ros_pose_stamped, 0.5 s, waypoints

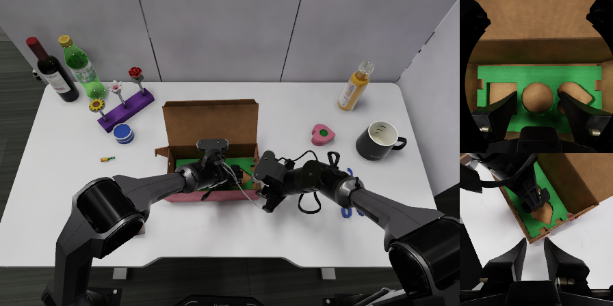R 289 -98 75, 21 44 -87, 89 -46 -2, 32. L 341 30 16, 32 1 -95, 5 -100 0, 82. Camera -7 -13 853, 45 1 -89, 2 -100 0
right_pose: {position: {x: 0.2892, y: -0.0979, z: 0.0754}, orientation: {x: -0.827, y: -0.503, z: -0.209, w: 0.138}}
right_gripper: {position: 0.0320}
left_pose: {position: {x: 0.3414, y: 0.0298, z: 0.0161}, orientation: {x: -0.986, y: -0.023, z: -0.162, w: 0.002}}
left_gripper: {position: 0.0825}

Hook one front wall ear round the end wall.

right_pose: {position: {x: 0.2847, y: -0.1125, z: 0.0912}, orientation: {x: -0.827, y: -0.505, z: -0.211, w: 0.132}}
right_gripper: {position: 0.0323}
left_pose: {position: {x: 0.3276, y: 0.0453, z: -0.0054}, orientation: {x: -0.990, y: -0.019, z: -0.136, w: 0.023}}
left_gripper: {position: 0.0764}
